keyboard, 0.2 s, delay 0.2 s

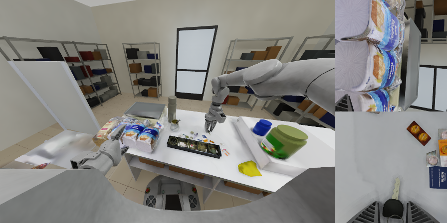R 332 550 564, 0 100 -1, -97 0 -23, 34. L -228 381 347, 1 36 93, -1 -93 36, 119. Base. Camera 568, -1 54 84, 100 1 0

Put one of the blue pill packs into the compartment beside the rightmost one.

R> a17 r8 s17 k1 x5
